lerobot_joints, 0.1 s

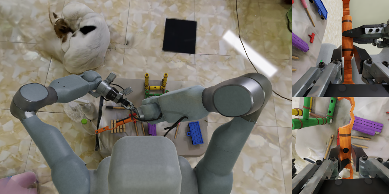R joints 82 82 -106 128 -91 33 9, 327 -14 180, 24 8 -97, -91 -34 -25, 20. L joints -32 -52 107 -82 -106 38 75, 323 12 179, -54 -81 -20, -24 -8 97, 20. Camera -4 -2 1285, 35 -1 -94, -1 -100 0
{"right_j1.pos": 81.5, "right_j2.pos": 82.4, "right_j3.pos": -106.2, "right_j4.pos": 128.4, "right_j5.pos": -90.7, "right_j6.pos": 33.1, "right_j7.pos": 8.8, "right_grip.pos": 20, "left_j1.pos": -31.8, "left_j2.pos": -51.9, "left_j3.pos": 106.7, "left_j4.pos": -82.3, "left_j5.pos": -106.4, "left_j6.pos": 37.6, "left_j7.pos": 74.6, "left_grip.pos": 19}

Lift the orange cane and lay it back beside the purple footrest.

{"right_j1.pos": 81.4, "right_j2.pos": 82.4, "right_j3.pos": -106.1, "right_j4.pos": 128.3, "right_j5.pos": -90.7, "right_j6.pos": 33.1, "right_j7.pos": 8.8, "right_grip.pos": 8, "left_j1.pos": -31.8, "left_j2.pos": -51.9, "left_j3.pos": 106.7, "left_j4.pos": -82.3, "left_j5.pos": -106.4, "left_j6.pos": 37.6, "left_j7.pos": 74.6, "left_grip.pos": 30}
